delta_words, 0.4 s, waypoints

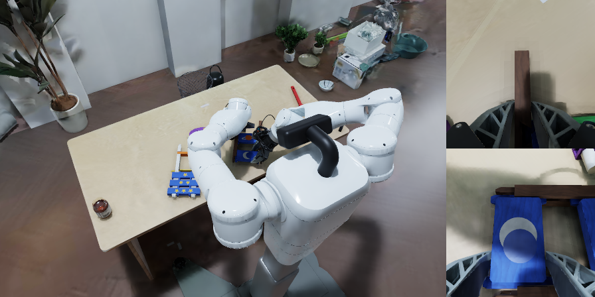R 137 1069 809, -50 87 4, 10 1 100, 54. L 67 1076 962, 5 89 45, 99 0 -11, 16. Camera 1099, 0 78 62, 100 0 0

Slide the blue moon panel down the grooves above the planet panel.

R right 1 away 20 tipaway 0 close 4 L right 0 tipaway 0 close 16
